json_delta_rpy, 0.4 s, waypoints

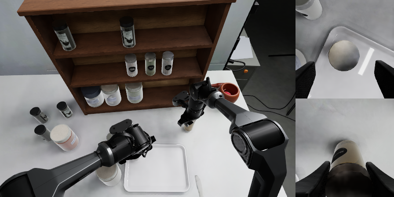R 380 -205 68, 0 0 -100, 57 -82 0, 42. L 245 47 125, 31 4 -95, 37 -93 8, 74. Camera 9 -3 778, 58 -2 -81, -6 -100 -2

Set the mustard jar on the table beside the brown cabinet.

{"right": {"position": {"x": 0.4, "y": 0.0, "z": 0.8}, "grip": 0.74}, "left": {"position": {"x": 7.9, "y": 2.3, "z": -27.5}, "rotation": {"roll": 2.0, "pitch": 2.3, "yaw": -0.3}}}
